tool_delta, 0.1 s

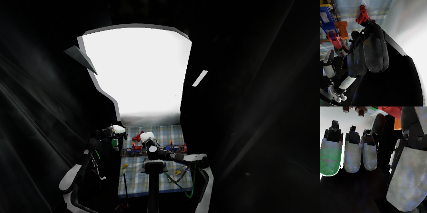R -161 1087 532, -77 63 -6, 6 -2 -100, 30, tips 53 106 65, 60 52 70, 27 85 -6, 44 78 -15, 57 75 -29. L -310 1044 539, 51 75 -43, 34 28 90, 90, tips 32 -132 74, 37 -15 84, 19 -77 4, 34 -75 -9, 48 -74 -22. Camera 1183, -2 77 64, 100 3 0

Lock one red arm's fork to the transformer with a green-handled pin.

R482499464501499499506t500499500i500500500 L480493517500512511498t500501500
